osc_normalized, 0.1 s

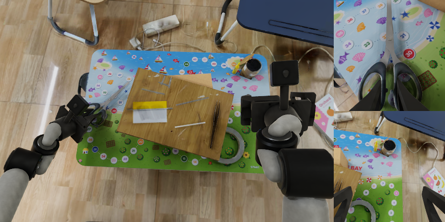R 576 -291 241, 71 -14 -69, 1 -98 21, 89. L 587 173 27, 59 -46 -66, -67 -74 -9, 19. Base. Camera 379 -70 732, 31 1 -95, 4 -100 0

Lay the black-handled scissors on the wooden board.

[0.000, 0.000, 0.000, 0.000, 0.000, 0.000, -0.98, 0.014, -0.002, 0.090, -0.009, 0.025, 0.010, 1.00, 0.000, 0.000, 0.000]
